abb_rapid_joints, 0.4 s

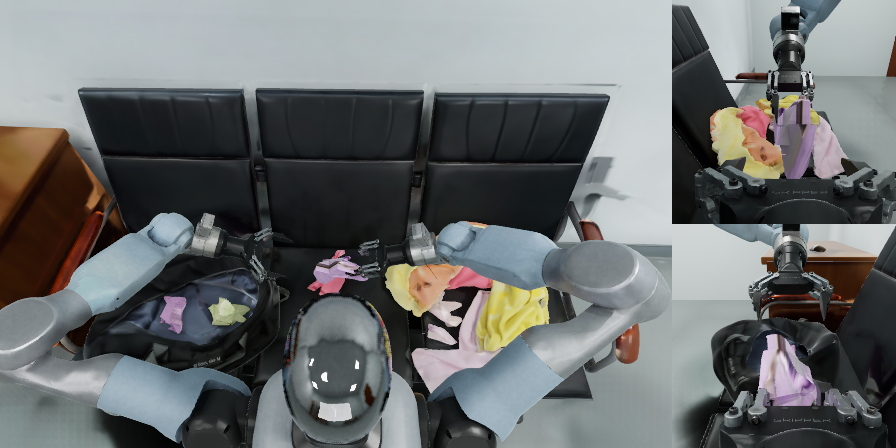R joints -94 -51 46 114 100 26 -40, 384 3 339, 0 92 -40, 100 0 0, 41. L joints 89 23 -48 -105 -85 -10 62, 384 128 358, 0 -93 -37, -100 0 0, 103. Camera -110 -7 1231, 57 3 -82, 4 -100 -1
T_ROB_R: MoveAbsJ [-94.5,-51.4,46.0,113.8,100.4,26.1,-40.5], vmax, fine, tool0;
T_ROB_R: g_MoveTo 41.5;
T_ROB_L: MoveAbsJ [88.7,23.0,-48.5,-105.0,-85.4,-9.9,61.8], vmax, fine, tool0;
T_ROB_L: g_MoveTo 103.2;

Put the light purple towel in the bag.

T_ROB_R: MoveAbsJ [-94.5,-51.4,46.0,113.9,100.4,26.1,-40.4], vmax, fine, tool0;
T_ROB_R: g_MoveTo 0.0;
T_ROB_L: MoveAbsJ [99.5,33.3,-54.0,-111.1,-87.8,-15.1,46.4], vmax, fine, tool0;
T_ROB_L: g_MoveTo 103.6;
